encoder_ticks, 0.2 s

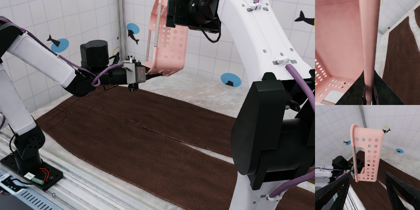R joints 43 83 105 -50 -10 8, 282 -16 411, 55 70 -45, 71 -68 -20, 73. L joints -20 79 29 48 29 60, 342 95 223, 66 -75 -1, -39 -32 -86, 6. Camera -336 -360 613, 71 48 -52, 56 -83 0
2534,2989,3243,1481,1940,2144,73,1816,2942,2379,2597,2377,2728,6

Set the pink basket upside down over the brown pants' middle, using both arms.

2514,3029,3240,1513,1905,2141,72,1814,2927,2374,2637,2375,2726,0
